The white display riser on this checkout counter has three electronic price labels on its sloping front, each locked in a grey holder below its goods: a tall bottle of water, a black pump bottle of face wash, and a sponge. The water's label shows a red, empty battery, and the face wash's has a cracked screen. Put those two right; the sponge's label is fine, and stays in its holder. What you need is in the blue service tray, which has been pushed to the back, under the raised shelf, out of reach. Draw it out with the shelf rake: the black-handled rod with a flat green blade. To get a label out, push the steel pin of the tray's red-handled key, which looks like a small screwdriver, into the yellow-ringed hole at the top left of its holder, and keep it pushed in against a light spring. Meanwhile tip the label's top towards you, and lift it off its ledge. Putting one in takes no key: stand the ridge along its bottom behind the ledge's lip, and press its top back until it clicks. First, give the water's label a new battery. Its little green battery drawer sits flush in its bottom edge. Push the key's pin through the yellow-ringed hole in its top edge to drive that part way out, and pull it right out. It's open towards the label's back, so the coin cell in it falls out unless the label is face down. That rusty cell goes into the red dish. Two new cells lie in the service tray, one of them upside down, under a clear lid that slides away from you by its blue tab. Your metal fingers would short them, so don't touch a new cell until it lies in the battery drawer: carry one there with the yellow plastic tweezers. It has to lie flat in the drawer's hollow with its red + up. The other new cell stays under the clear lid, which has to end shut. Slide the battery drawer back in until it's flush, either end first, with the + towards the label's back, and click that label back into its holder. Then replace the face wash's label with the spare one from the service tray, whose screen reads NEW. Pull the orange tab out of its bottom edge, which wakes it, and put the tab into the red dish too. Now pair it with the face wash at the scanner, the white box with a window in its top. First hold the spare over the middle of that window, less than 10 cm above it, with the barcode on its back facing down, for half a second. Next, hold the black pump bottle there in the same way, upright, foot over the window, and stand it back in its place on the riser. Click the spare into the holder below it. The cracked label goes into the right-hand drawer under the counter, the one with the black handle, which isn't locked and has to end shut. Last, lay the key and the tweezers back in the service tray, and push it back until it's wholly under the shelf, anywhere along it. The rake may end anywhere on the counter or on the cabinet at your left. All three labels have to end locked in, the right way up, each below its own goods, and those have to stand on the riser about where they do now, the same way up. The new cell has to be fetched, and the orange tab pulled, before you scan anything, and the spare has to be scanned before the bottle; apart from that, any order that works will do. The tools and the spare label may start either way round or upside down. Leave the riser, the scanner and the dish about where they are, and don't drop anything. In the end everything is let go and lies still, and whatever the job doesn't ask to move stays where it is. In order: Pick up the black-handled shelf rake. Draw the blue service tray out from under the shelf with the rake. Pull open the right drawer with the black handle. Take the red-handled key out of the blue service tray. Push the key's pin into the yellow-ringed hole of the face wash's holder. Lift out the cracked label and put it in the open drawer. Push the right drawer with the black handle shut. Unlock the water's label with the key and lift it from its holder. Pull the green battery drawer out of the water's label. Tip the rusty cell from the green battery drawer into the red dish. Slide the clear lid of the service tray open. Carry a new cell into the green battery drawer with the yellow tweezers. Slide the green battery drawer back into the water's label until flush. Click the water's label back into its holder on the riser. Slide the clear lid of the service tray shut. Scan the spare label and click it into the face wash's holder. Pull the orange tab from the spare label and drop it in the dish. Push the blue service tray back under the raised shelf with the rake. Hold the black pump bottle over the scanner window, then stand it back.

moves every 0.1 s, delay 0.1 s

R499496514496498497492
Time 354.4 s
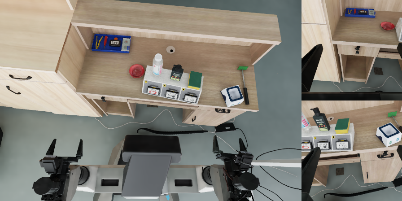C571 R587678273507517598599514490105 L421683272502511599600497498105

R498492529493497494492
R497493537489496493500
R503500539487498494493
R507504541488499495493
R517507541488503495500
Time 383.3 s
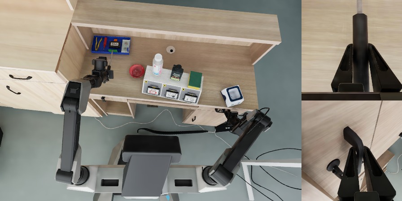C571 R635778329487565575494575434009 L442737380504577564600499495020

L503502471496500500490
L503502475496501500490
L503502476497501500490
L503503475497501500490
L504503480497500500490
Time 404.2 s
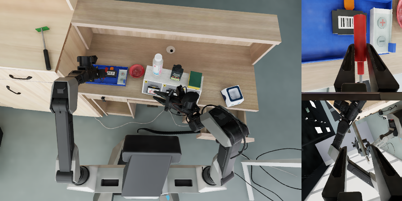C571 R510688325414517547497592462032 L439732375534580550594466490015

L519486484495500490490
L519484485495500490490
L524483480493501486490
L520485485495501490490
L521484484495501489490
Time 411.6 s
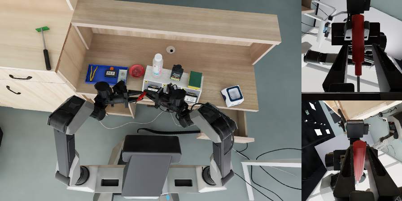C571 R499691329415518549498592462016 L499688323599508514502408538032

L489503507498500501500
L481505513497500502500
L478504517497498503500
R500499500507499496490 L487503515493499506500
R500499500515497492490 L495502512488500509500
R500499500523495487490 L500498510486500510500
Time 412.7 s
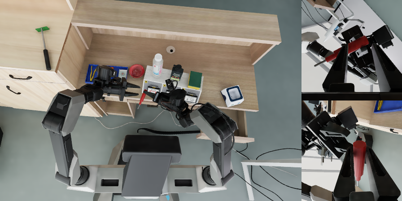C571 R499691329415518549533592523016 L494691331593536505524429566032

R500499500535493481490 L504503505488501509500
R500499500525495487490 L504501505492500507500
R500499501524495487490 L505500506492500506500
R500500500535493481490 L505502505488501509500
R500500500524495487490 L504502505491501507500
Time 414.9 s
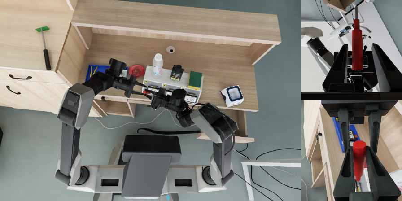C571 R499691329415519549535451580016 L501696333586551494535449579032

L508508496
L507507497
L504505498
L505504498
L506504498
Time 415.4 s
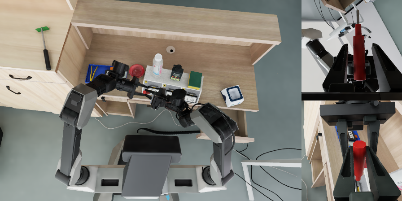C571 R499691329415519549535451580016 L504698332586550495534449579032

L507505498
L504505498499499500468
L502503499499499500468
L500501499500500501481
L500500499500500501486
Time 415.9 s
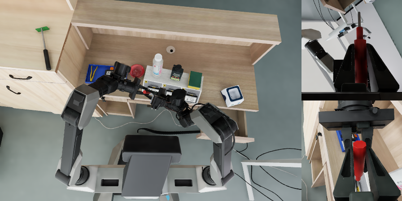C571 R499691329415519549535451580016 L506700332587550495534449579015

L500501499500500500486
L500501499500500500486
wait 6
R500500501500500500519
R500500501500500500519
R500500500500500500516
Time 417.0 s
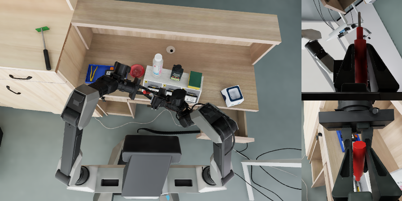C571 R499691329415519549535451580018 L506700332586550495534449579015

hold
hold
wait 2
R514498495499503501500
R528495490498506502500
R532494488498506501500
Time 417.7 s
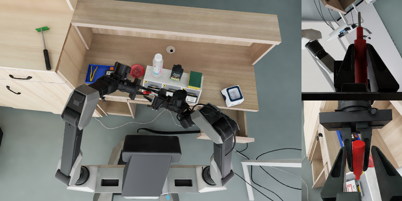C571 R500691328415518549536451580034 L506700331586550495534450579015

R527495495496510502508
R522497501493515503508
R517501503492517503510
R514502504493517503506
R512503503493516503508
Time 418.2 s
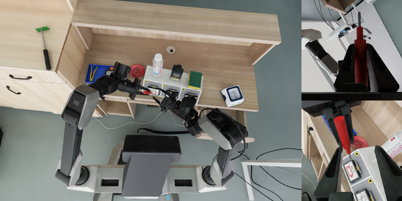C571 R514690328429521567557462573045 L506700331586550495534450579015

R511505503492516503506
R511508504492516503509
R511512504492516503506
R511518504492516502508
R511522504492516502506
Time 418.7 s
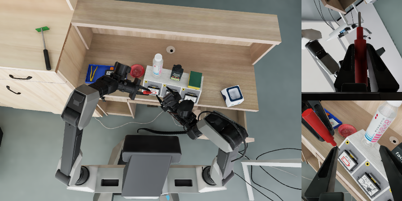C571 R521693331450526583579476556057 L506700331586550495534450579015

R510526504491516502509
R510528504491516502506
R510530505491516502508
R511533505491516502506
R511536505491516502509
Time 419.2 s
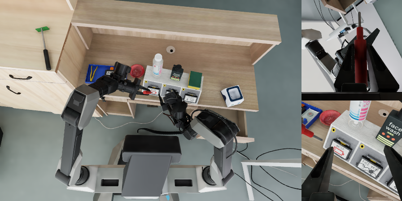C571 R527703334474535590594488532070 L506700331586550495534450579015

R511537504491516502506
R511538504491516501508 L510510504505496501490
R512537505491515501506 L521521508510492502490
R508528503494510500500 L520520502507495502490
R508528503494510500506 L522522499507496502490
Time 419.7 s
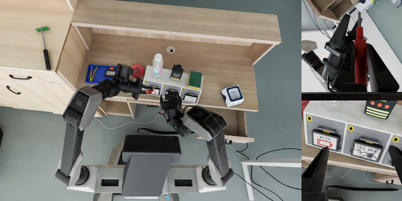C571 R533718336496546589600497506082 L510704335586551505529442576015

R511533504493514502505 L523524506510492503490
R509528504494510501500 L519520503507494502490
R509530503493510500506 L521523499506495502490
R511532504493513501506 L522524505510493502490
R509528503494511500500 L520519503508495501490
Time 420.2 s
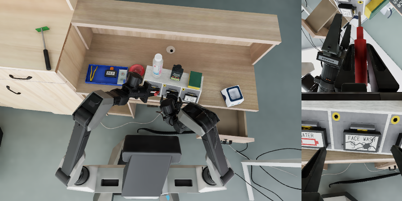C571 R537730338511554583599501486091 L519713338582552524523431569015

R506517501497505499500 L518521500505496502490
R502507500 L515517505505495501490
R501503500 L515514506505496500490
R501502500 L513513504505497501490
R501502500 L509507503503498500490
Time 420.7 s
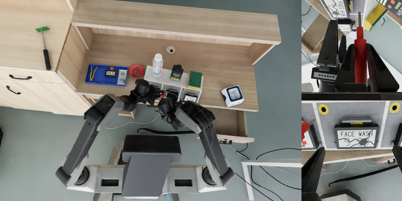C571 R539735338517557580598501479093 L526722340578551536519425563015

R501502500 L505505503
R501502500 L502504506
L500505507
L499505508
L498505508
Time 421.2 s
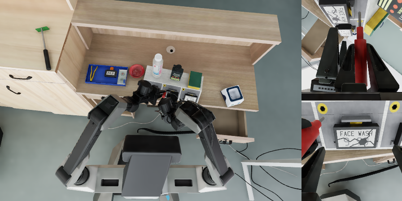C571 R539735338517558580598500479093 L528725342578550538519424562015

L498504508501499500490
L499504506
L499502504
L499500502
L499500502
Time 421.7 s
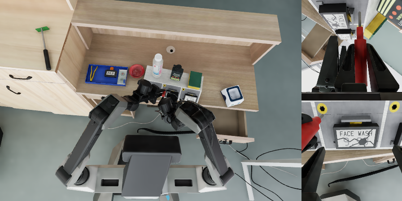C571 R539735338517558580598500479093 L528726344578550539518423562015

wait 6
L499501503
L499503506
L499503507
L499504506
L499503506
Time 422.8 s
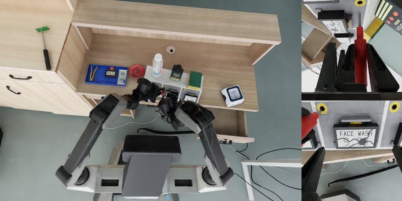C571 R539735338517558580598500479093 L528727346577550540518423561016

L499503506
L499502504
hold
hold
hold
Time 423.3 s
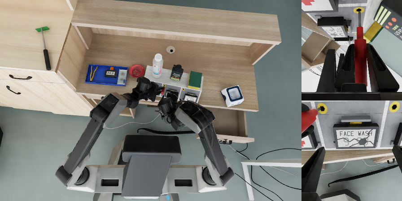C571 R539735338517558580598500479093 L527728348577550540518423561016

R500502501499499500500 L501501499
R500505503 L501501500
R500507504 L501502500
R500505503
R500505503 L501502501
R500505504499500501500 L501503503
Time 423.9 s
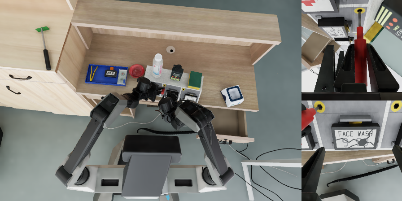C571 R540737339517558580598499479093 L527729349577550539518423561016

R500507504 L501503503
R500507504 L500504504
R500508504498500500500 L500504505
R499508504 L500504505
R500507505499500501495 L500504505
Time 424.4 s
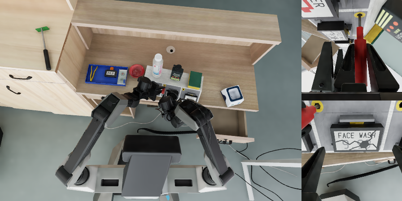C571 R540740341517559579598500479093 L528730350578549539518423561016

R500508504499500501495 L500504505
R501507504 L500504505
R500507505 L499503504
R500507505 L499502502
R500506505 L499501501
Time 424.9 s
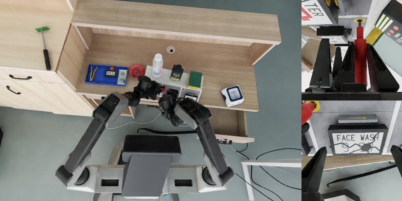C571 R540743343517560578598500479088 L529731351578549539518423561016

R500505505 L499501501
R500505506 L499501501
R500505506 L499501501
R500503504
hold
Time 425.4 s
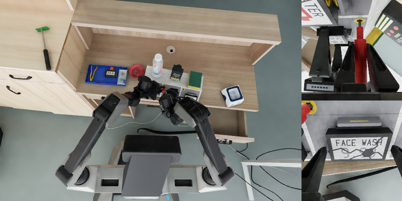C571 R540745345517560578598500479088 L529731351578549539518423561016

hold
hold
R499500500500499501460
R500500500500500501460
R500500500500500500460
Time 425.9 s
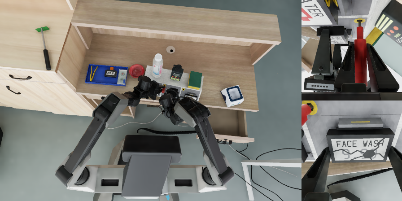C571 R540745346516560578598500479076 L529731351578549539518423561016

R500500500500500500460
R500500500500500500460
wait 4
R500498499505500499490
R500496499511500497490
R498492495509500498490
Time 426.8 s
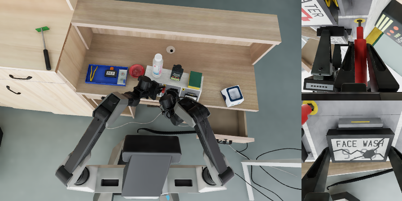C571 R540745346516557580598500480076 L529731351578549539518423561016

R497490491504500500490
R495483483499500501490
R493479475496499501490
R492481484
R494485496
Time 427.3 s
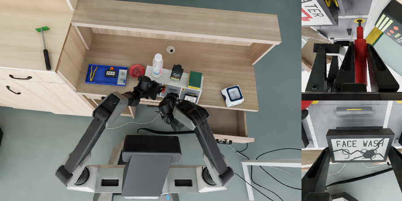C571 R540741339518556581598498480076 L529731351578549539518423561016

R497493500
R499496500
R499497500
R500497501
R500498501
R500499500
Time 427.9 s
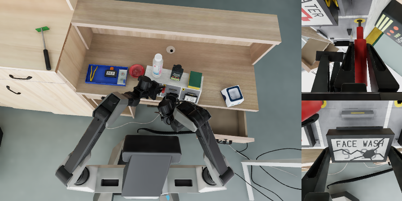C571 R539739338517556581598500480076 L529731351578549539518423561016

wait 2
R512498492499505504490 L501498498
R525497483497509508490 L503496495
R521496486497506505490 L504495495
R525498491496507506490 L503493492
R530502493496509509490 L502489488
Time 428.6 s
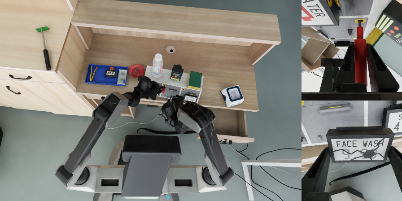C571 R545738333519560578596507471076 L528731351578549539518423561016

R531503494496509507490 L503489488
R533504494496509507490 L496485485
R534504494495510509490 L489480482
R532504494496510507490 L488478485
R530503495497509507490 L480482494502500500490
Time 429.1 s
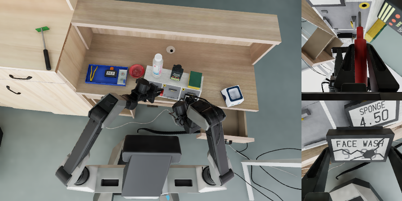C571 R560740329521568570588517456076 L525727345577551539519424562016

R529504494496509508490 L470491499
R533504493496510508490 L461495502501499501490
R522502497497506504490 L474495503
R522503496497506504490 L476494503
R524503495497508507490 L472494502502500500490
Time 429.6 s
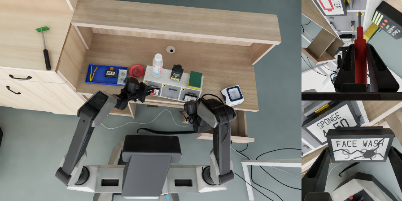C571 R571742326523574563580523444076 L512724346575552541519424562016

R532504493496510508490 L462495505
R536505492495511509490 L472500511
R540506492495512509490 L486506515
R534504494496511507490 L496507513
R534504494496511508490 L500504506
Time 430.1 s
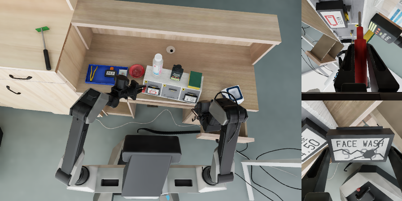C571 R585745322519582554566530431076 L500725350575551542518423561016

R535504493496511509490 L501499502
R533503495497511507490 L502497500
R534503495497511507490 L502496501
R535504494496510509490 L502496500
R533503495496510507490 L502497500
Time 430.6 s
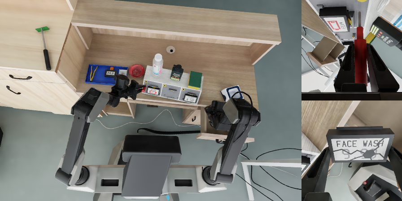C571 R597747319515588546552533421076 L500727351575551541519423561016

R534504495496511507490 L501498500
R535505494496511509490 L501499499
R533505494496510507490
R534510493496510507490
R533515492495510509490
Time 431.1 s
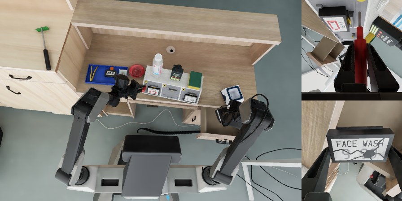C571 R614749315509592537532533411076 L500727351575551541519423561016

R532516492495510508490
R523525495497507505490
R515535497498505504490
R510541496497504504490
R505544496497502503490
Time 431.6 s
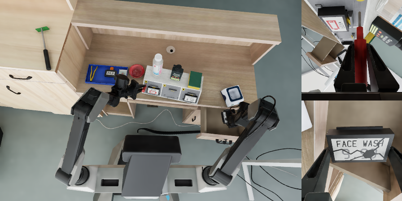C571 R625759314504595532518531407076 L500726351576551541519423561016

R501541498
R497537497
R497531497
R497520498
R498517498
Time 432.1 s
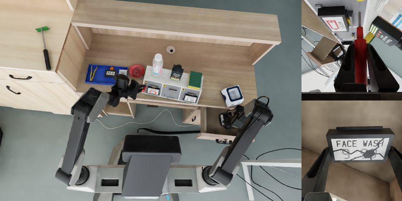C571 R626773313503595531516530406076 L500726351576551541519423561016

R498515500
R498515500
R498514499
R499512499
R499509499
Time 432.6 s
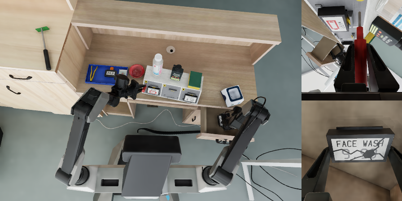C571 R626779313503595531516530406076 L500726351576551541519423561016

R499508500
R499509500
R499509500
R498507499500500501517
R498505500500500500517
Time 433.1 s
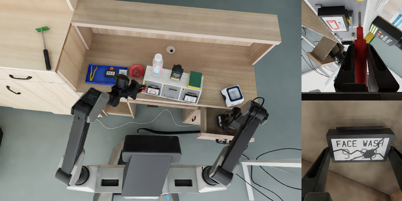C571 R626781313503595531516530406076 L500726351576551541519423561016

R499503500500500500515
R498502500
R498502499
R498502499
R499502499
hold
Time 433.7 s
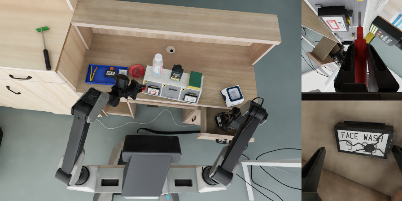C571 R626782313503595531516530406091 L500726351576551541519423561016

hold
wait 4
R500478497500500500493
R499455494500500500493
R502439491502500501487
R506435491504501501491
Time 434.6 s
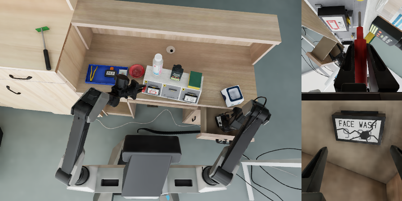C571 R624777311501596528516527405086 L500726351576551541519423561016

R510441479504504503485
R511446471505505504489
R512459466504506505481
R511468466503506505487
R510475468503506505493
